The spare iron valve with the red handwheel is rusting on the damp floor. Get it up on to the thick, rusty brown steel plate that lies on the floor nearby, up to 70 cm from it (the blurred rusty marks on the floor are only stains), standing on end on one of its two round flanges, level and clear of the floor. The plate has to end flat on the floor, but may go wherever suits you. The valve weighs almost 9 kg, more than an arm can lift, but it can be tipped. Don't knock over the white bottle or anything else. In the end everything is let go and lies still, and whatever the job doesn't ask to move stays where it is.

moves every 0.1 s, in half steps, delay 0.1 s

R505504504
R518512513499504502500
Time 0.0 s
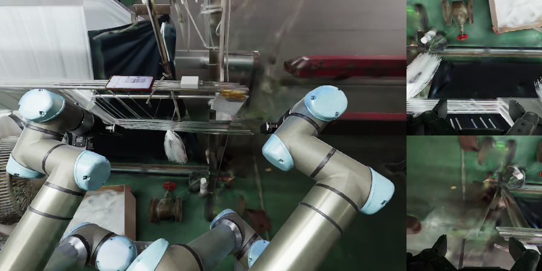C551 R569641367504587549400504502087 L412643371500588548400498505088

R540526527497508503500
R564544539495512506500
R583564550495514509500
R600584559494520510500
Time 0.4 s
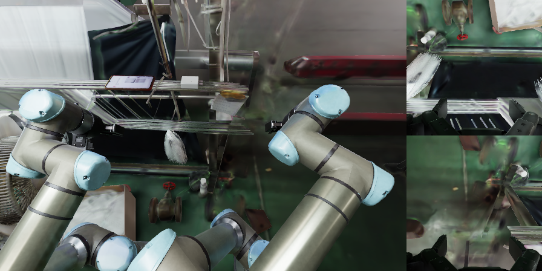C551 R577646372505588547400501507087 L412643371500588548400498505088

R614604564494524510500
R623626566491526511500
R627648561490528512500
R628670554488530514500
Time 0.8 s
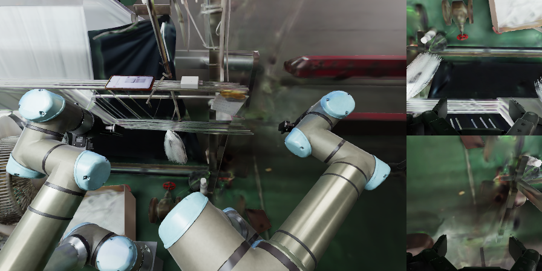C551 R598666383505591542403495522087 L412643371500588548400498505088

R625690544490532515500
R619710533490534515500
R605724519488536514500
R590738503487536512500
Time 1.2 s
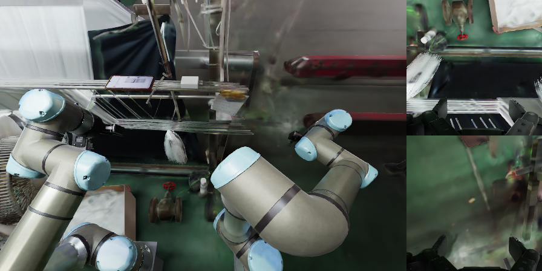C551 R620701391505594535410489542087 L412643371500588548400498505088

R573746486488538514500
R552750470488538514500
R533746455488538514500
R511740441487536512500
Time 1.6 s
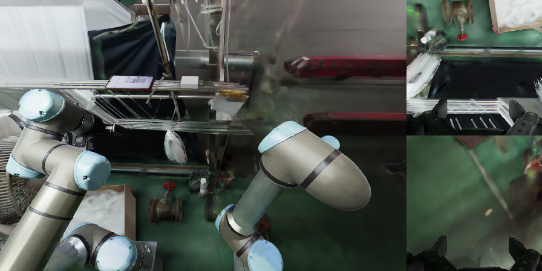C551 R633745388504596527424486563087 L412643371500588548400498505088

R492730430487536512500
R473716421487536512500
R461698416488534511500
R448678413489532509500
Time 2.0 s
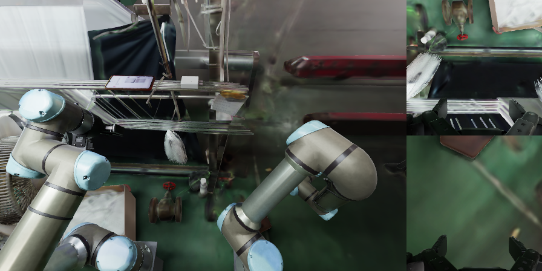C551 R631787376502598518441486580087 L412643371500588548400498505088

R439658414489530507500
R433638416489528507500
R433616421491526508500
R435596428492522506500
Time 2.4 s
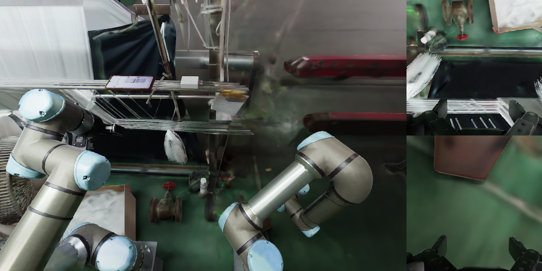C551 R621815361500599511458490590087 L412643371500588548400498505088

R443576438493520505500
R451558450495514503500
R463540463496512502500
R477524478497506500500
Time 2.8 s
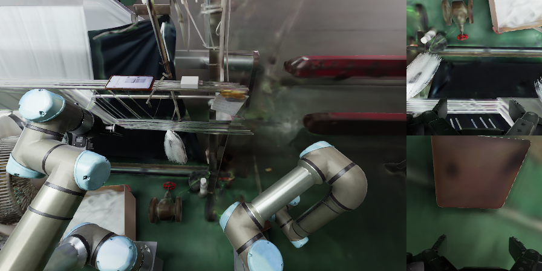C551 R610829349498600507469492595087 L412643371500588548400498505088

R489512491
R495504496
hold
hold
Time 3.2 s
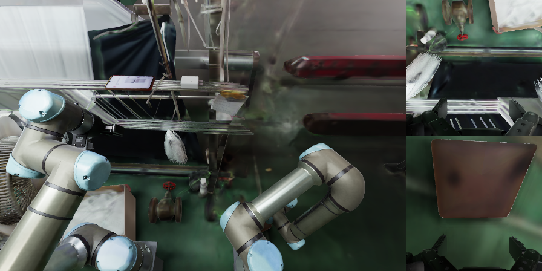C551 R609830348499600507470493595087 L412643371500588548400498505088

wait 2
R498512499499500502478
R497524497499500502478
R495532496500500500478
R494532498500500500493
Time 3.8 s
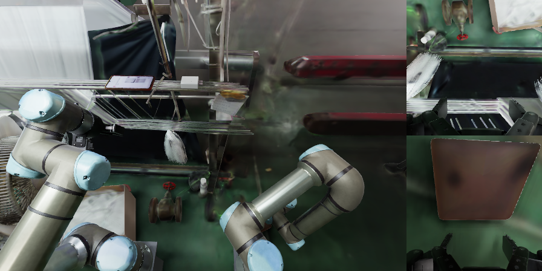C551 R608834347498600506471493595065 L412643371500588548400498505088

R495532496
R497532497
R495528496
R496516499
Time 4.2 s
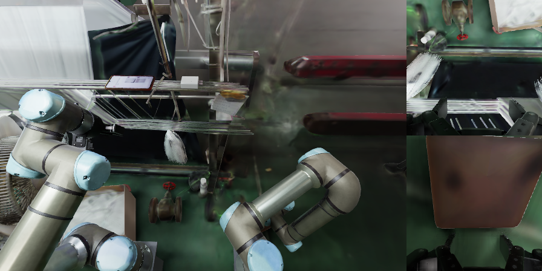C551 R607839347498600506471494595065 L412643371500588548400498505088

R491504498
R491498498
R490498497
R491500498
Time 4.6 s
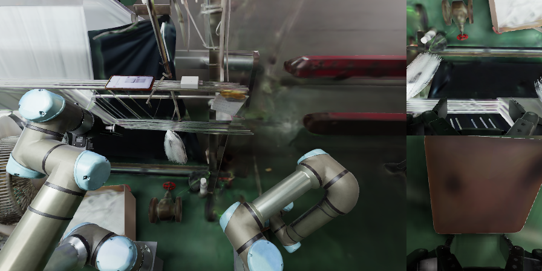C551 R606840346498600506471493595065 L412643371500588548400498505088

R490500499
R485500495502504501500
R485500493502506501500
R484498489502510501500
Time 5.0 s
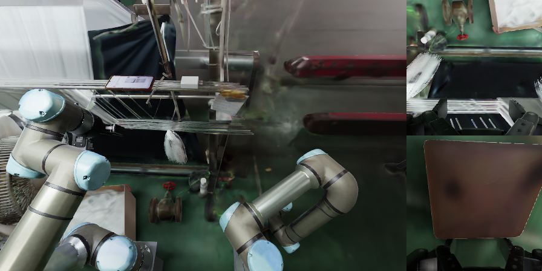C551 R604839346498600507472493596065 L412643371500588548400498505088

R482500487499512502500
R477500483497516503500
R476500482499516504500
R469498481499518504500
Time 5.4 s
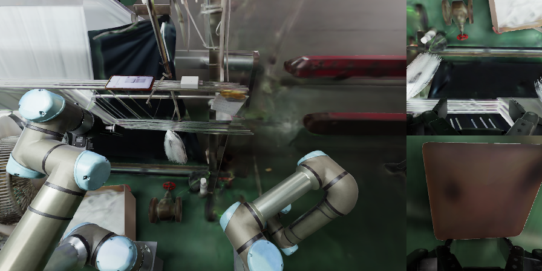C551 R602839343498600507480493598065 L412643371500588548400498505088

R467500483500520503500
R474500488500516503500
R472502489500514503500
R469500490499516504500
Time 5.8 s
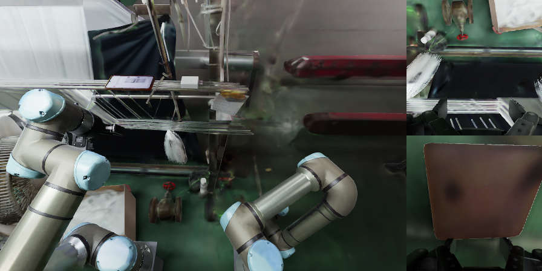C551 R598839341498600507491493599065 L412643371500588548400498505088

R462502489499520504500
R462500489499518504500
R464502493500516503500
R461500493502516504500
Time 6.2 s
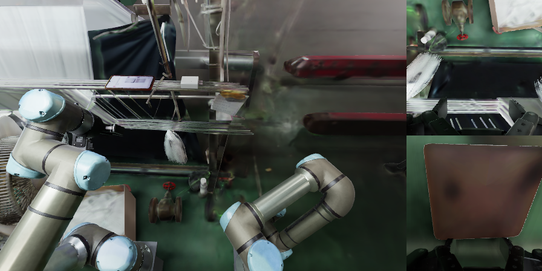C551 R593839339498600507502493600065 L412643371500588548400498505088

R461502496502518504500
R464500496500516506500
R466500500499512504500
R465500501499510504500
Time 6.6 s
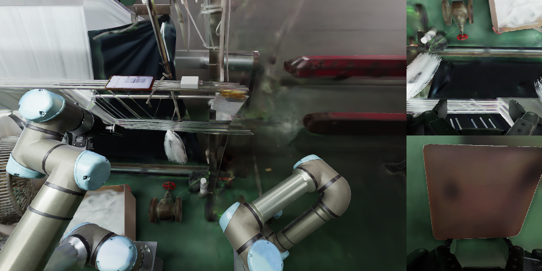C551 R587839338497600508512493599065 L412643371500588548400498505088

R461500503500512503500
R466500503500512503500
R465500504502508504500
R465500507502506504500
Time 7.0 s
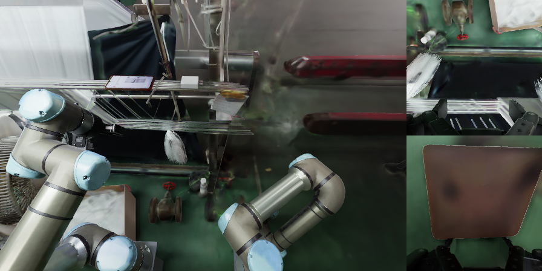C551 R582839338496600508519493598065 L412643371500588548400498505088

R459500507502506504500
R468500507500506503500
R468502507499502504500
R468502510
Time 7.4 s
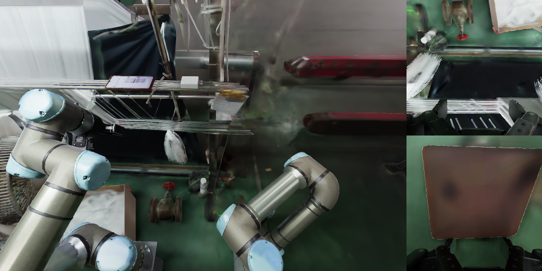C551 R576839339495600508523493597065 L412643371500588548400498505088

R462500510502498504500
R472498511
R472500511502498501500
R468500512499496502500
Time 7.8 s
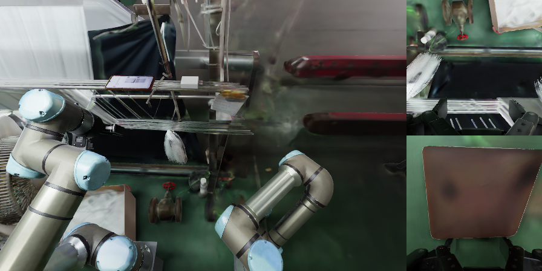C551 R571839341494599509523493597065 L412643371500588548400498505088

R464500514500494500500
R473500513500494500500
R474500512500494500500
R470502511500492500500
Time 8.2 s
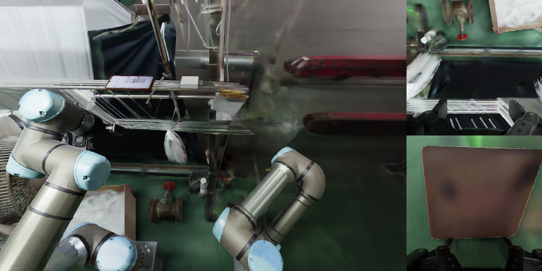C551 R566839343494599508520493598065 L412643371500588548400498505088

R466500513501492498500
R472500511501492498500
R472500508
R469502505498496499500
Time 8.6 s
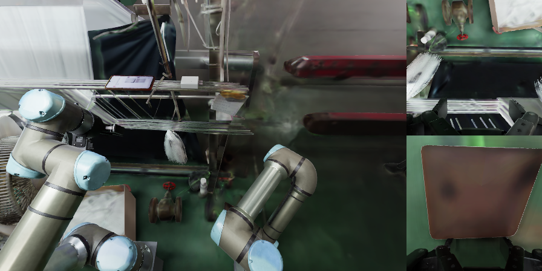C551 R561839345495600508515493599065 L412643371500588548400498505088

R464500506
R472500505498496499500
R473500503
R469500502501500498500
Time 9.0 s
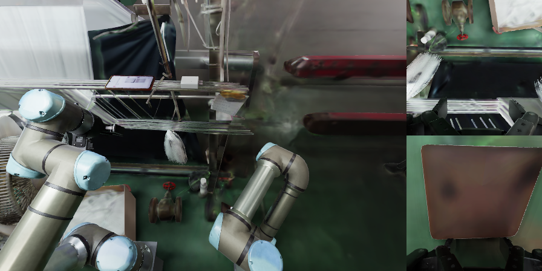C551 R556839345496600507513494599065 L412643371500588548400498505088

R463500503
R469500500
R470500498500502500500
R467500495498506499500
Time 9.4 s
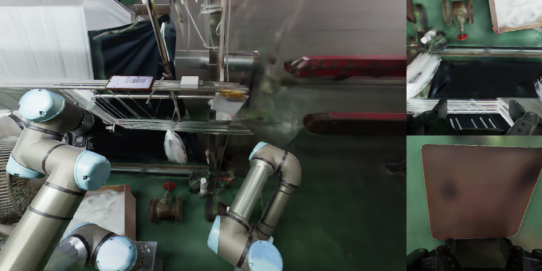C551 R552839346497600508514493599065 L412643371500588548400498505088

R460500495498508499500
R467500495498506499500
R469500497500506500500
R469500497500506500500
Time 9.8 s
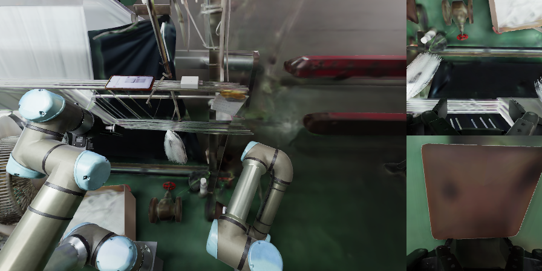C551 R546839345499600507518493598065 L412643371500588548400498505088

R464500496500506500500
R469500497498506499500
R467502498
R466502503500504500500
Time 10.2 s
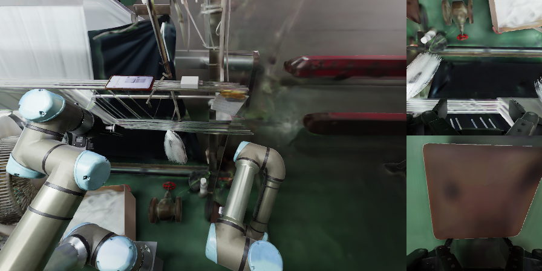C551 R540839344500600507522494597065 L412643371500588548400498505088

R464500506
R469498505501502498500
R471498507500502500500
R471500509500500503500
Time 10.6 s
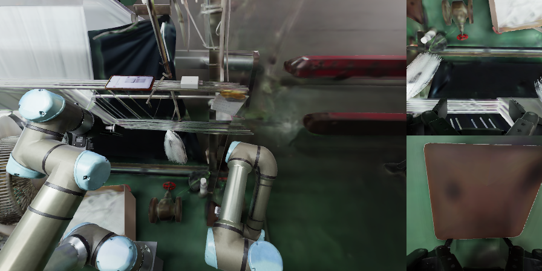C551 R535839344501600507524493597065 L412643371500588548400498505088

R464500511
R470500511503500505500
R470498511503498505500
R471500512503498505500
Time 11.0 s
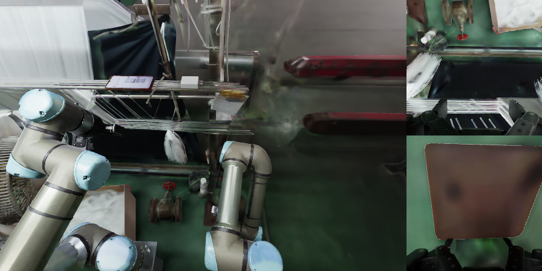C551 R530839346499600507524493597065 L412643371500588548400498505088

R467500511502496504500
R470500511502496504500
R474498512502496504500
R500500500500500500500
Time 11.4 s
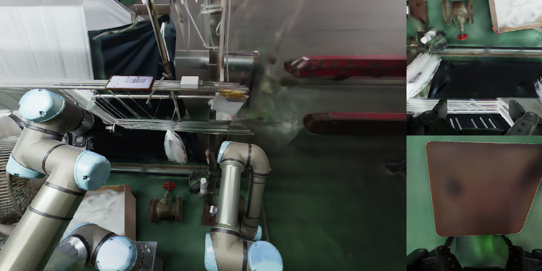C551 R527839346497600508523493597065 L412643371500588548400498505088

R500500500
R523502491
R511502496
R507500498
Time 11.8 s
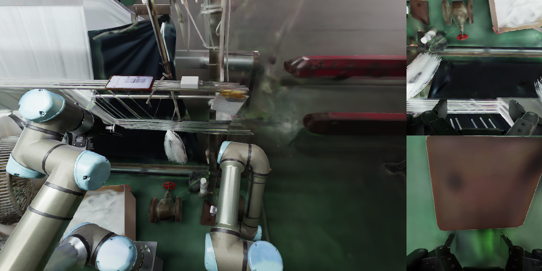C551 R528839346497600508523493597065 L412643371500588548400498505088

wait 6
R496504507502496501500
R492506512500490503500
R490506512502492501500
R491502508
